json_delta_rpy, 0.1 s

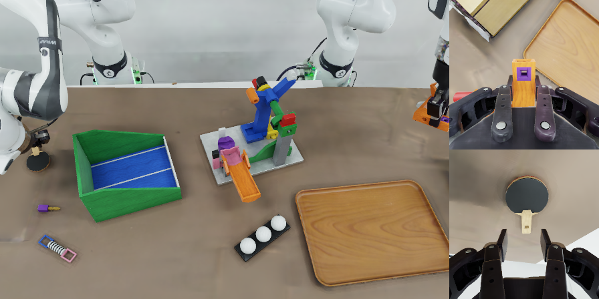R 429 -565 70, -47 -22 -86, 40 -92 2, 44. L 478 509 243, 22 17 -96, 67 -74 3, 31. Camera 1030 -45 896, -58 3 -82, 2 100 2

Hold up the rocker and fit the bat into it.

{"right": {"rotation": {"roll": -0.2, "pitch": -0.1, "yaw": -0.2}}, "left": {"position": {"x": 8.0, "y": -25.6, "z": 9.3}, "rotation": {"roll": 1.5, "pitch": 0.6, "yaw": -6.9}, "grip": 0.00}}
